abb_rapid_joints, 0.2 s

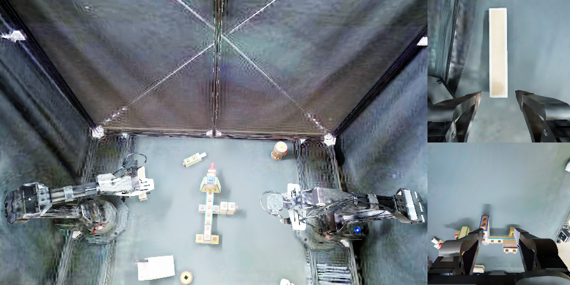R joints -1 -39 28 1 82 -1, -2 -254 263, -1 29 -96, -100 -1 0, 47. L joints 25 -27 56 12 59 -85, 109 315 80, 18 3 -98, 21 -98 1, 47. Camera -220 6 1246, 44 0 -90, 3 -100 2
T_ROB_R: MoveAbsJ [-1.3,-39.0,28.4,0.7,82.3,-1.0], vmax, fine, tool0;
T_ROB_R: g_MoveTo 47.1;
T_ROB_L: MoveAbsJ [24.9,-27.3,56.0,12.4,58.8,-84.7], vmax, fine, tool0;
T_ROB_L: g_MoveTo 46.6;

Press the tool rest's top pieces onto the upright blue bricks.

T_ROB_R: g_MoveTo 47.9;
T_ROB_L: MoveAbsJ [25.1,-25.9,57.1,12.8,56.7,-85.6], vmax, fine, tool0;
T_ROB_L: g_MoveTo 47.9;
